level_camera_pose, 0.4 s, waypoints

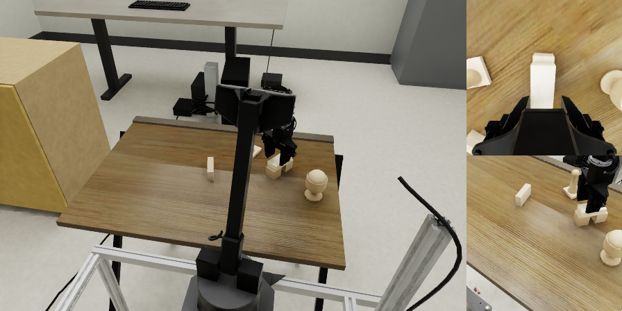R 108 497 627, 0 100 -1, 69 0 -72, 35. Camera 562, 0 62 78, 100 0 0
R527624407500600499569500428035

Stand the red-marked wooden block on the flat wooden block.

R502621408500600501595501468034
